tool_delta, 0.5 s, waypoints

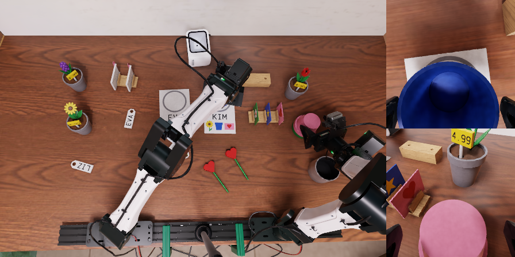R 438 845 317, -34 43 84, 93 1 37, 91. L 126 861 431, 7 91 40, 99 0 -15, 91. Camera 926, 3 94 33, 100 -3 0

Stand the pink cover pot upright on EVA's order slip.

R492501513499500501501 L501499499501501500501
